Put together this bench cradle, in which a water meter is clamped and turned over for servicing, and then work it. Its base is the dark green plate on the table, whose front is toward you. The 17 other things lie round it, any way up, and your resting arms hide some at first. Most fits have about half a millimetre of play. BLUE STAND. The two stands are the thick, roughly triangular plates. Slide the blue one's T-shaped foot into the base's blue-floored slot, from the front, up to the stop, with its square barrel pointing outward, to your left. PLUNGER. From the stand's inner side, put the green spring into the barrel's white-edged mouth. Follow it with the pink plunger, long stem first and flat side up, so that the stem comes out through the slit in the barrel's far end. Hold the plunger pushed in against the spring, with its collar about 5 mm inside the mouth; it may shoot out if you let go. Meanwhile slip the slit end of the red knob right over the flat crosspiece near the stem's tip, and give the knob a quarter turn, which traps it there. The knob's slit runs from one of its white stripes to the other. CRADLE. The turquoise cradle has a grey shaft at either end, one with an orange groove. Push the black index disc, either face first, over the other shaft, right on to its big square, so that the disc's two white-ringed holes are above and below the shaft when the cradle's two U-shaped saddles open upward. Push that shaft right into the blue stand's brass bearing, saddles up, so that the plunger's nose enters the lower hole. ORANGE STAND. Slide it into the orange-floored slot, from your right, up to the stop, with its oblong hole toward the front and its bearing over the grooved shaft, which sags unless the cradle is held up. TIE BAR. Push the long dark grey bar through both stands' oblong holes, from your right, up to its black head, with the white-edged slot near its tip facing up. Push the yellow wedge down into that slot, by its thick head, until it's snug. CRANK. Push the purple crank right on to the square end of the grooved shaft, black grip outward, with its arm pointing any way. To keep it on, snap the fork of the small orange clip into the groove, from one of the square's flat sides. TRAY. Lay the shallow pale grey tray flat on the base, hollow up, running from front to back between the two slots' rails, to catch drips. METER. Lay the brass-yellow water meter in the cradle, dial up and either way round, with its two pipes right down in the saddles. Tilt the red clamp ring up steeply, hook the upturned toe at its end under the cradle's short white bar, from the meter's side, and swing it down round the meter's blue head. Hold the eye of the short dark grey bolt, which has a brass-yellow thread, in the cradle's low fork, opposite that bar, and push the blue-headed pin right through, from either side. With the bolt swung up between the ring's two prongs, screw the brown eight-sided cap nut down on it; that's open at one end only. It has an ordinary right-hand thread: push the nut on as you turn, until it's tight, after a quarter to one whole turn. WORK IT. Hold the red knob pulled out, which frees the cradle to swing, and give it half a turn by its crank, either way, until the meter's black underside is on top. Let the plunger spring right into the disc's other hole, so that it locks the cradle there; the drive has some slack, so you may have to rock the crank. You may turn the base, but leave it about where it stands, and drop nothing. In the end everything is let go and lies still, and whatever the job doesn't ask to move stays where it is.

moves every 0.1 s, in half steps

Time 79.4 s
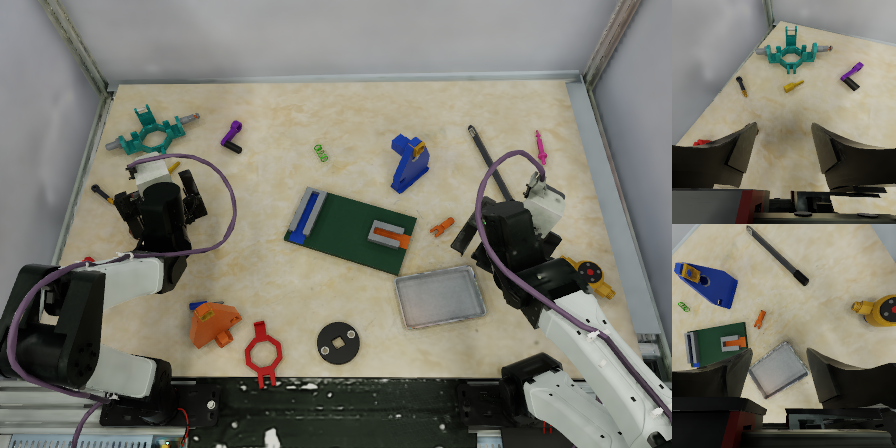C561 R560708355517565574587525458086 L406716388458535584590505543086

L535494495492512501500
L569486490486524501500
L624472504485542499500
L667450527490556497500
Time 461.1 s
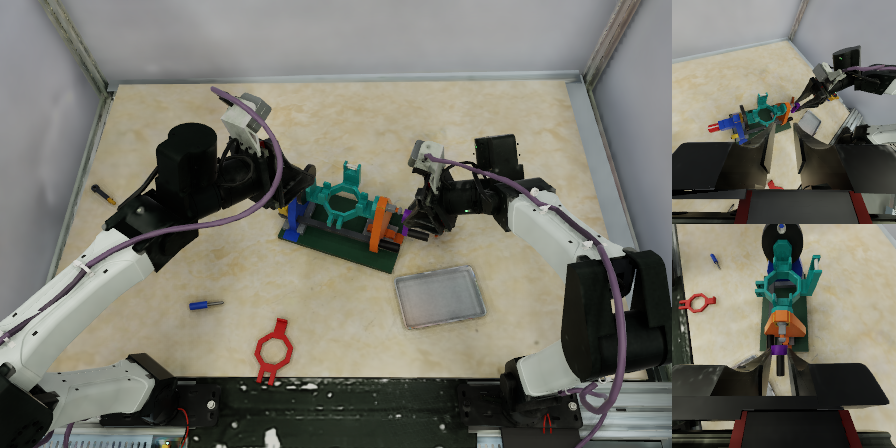C561 R523707370416549525532506595024 L483666367571531563570465438029

R502492510500506496490
R502492510500506496490
R502492510500506496490
R502492510500506496490
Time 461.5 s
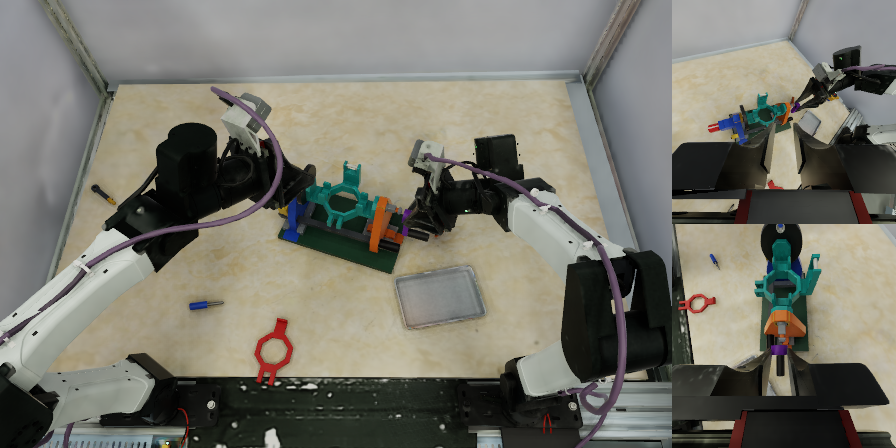C561 R523707370417549526533506594024 L483666367571531563570465438029

R502492510
R499490509
R499490509
R498490507
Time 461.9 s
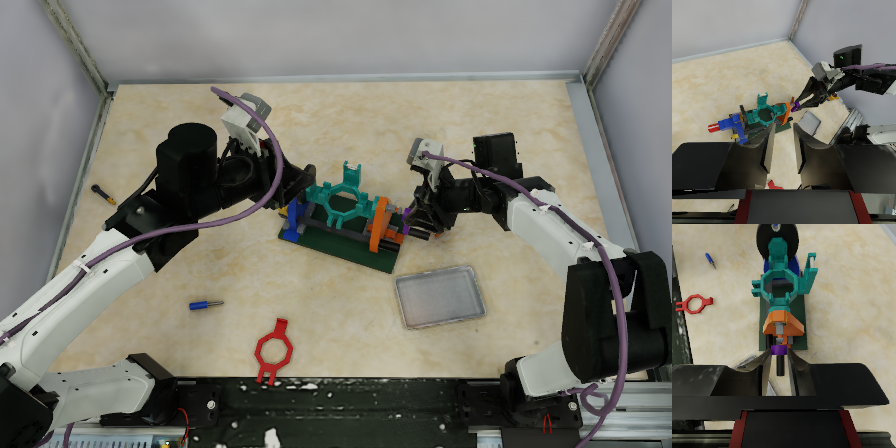C561 R524706371418551527535506594024 L483666367571531563570465438029

R500494504
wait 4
R496500501
R494502502
R491502505
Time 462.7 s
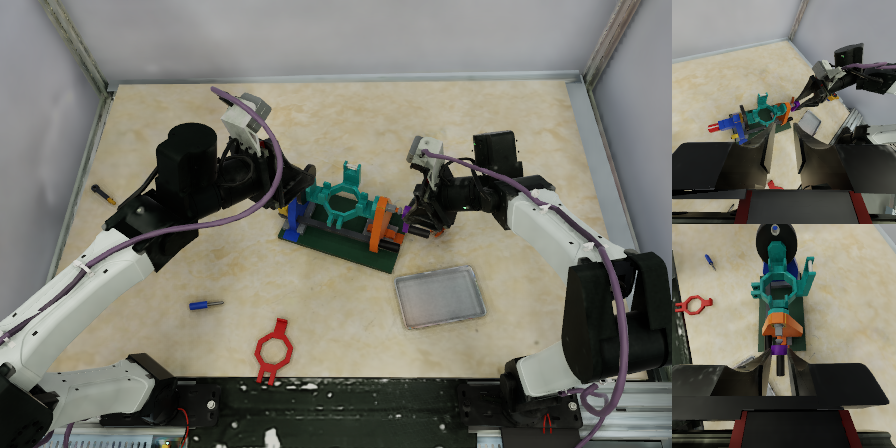C561 R523706371418551528535505594024 L483666367571531563570465438029

R490502506
R488502509
R487504511
R485504512
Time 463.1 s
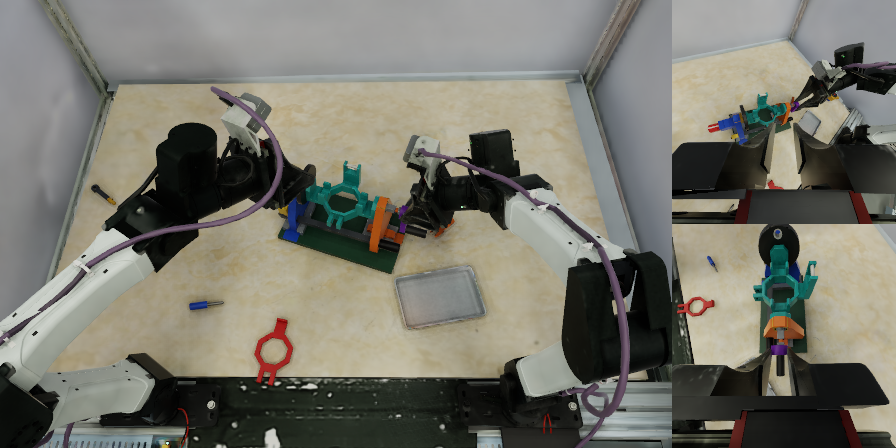C561 R522705371418551527534505594024 L483666367571531563570465438029

R484506515
R482506515
R481506516
R478504515
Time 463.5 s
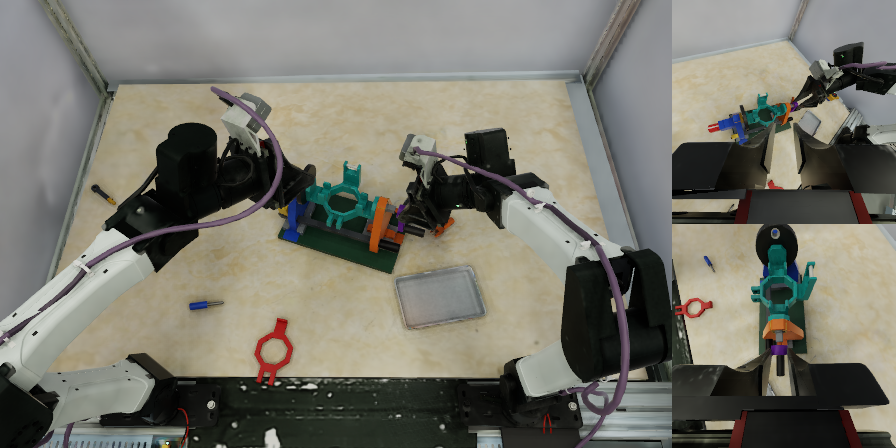C561 R521705371419552528536506593024 L483666367571531563570465438029

R474502516
R480502514
R478504515
R477504513
